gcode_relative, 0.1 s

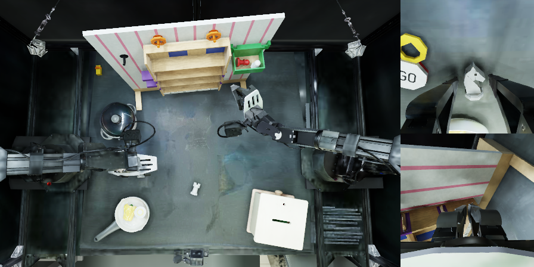R 229 -124 129, 71 52 -48, -40 -26 -88, 0. L -27 198 15, -13 0 -99, 6 -100 0, 36. Camera 15 -2 855, 11 -1 -99, 0 -100 1

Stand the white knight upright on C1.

T1 G91 G1 X-0.3 Y0.5 Z-0.1 A0.0 B-0.1 C0.2 S0.0
T2 G91 G1 X0.0 Y0.0 Z0.0 A0.0 B0.0 C0.0 S36.0
